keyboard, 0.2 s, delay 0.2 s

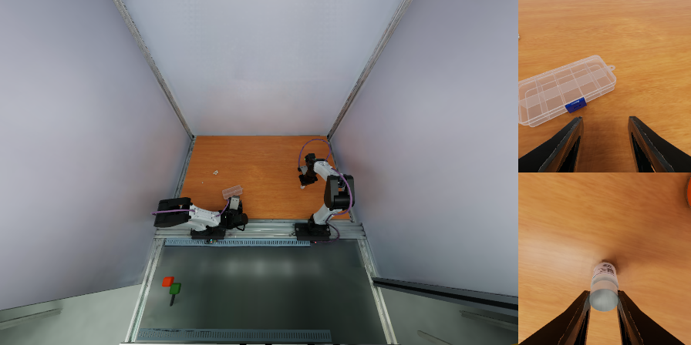R 298 911 443, -3 100 0, 96 3 29, 23. L -139 917 325, 12 48 87, 99 0 -14, 41. Camera 967, 0 86 50, 100 0 0

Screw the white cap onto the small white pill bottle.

R> f3 k1 x23 L> w1 x1
